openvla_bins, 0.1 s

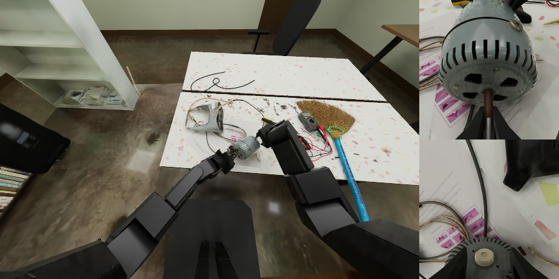R 258 2 637, -18 22 96, 55 83 -9, 40. L 119 83 615, 73 -21 65, 57 71 -41, 8. Base. Camera 620, 1 -51 -86

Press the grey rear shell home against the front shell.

129 127 128 128 128 129 94 128 128 128 128 128 128 0 128 128 128
